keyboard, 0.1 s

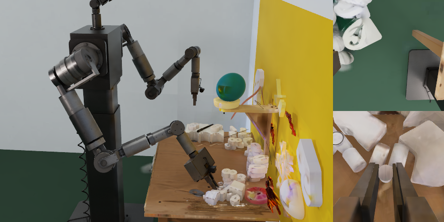R 205 877 1471, 55 79 -27, -45 0 -89, 10. L 170 755 2242, 1 100 -4, -12 -4 -99, 80. Camera 896, 0 34 94, 100 0 0

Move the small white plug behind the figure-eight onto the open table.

R> a1 r5 w1 x4
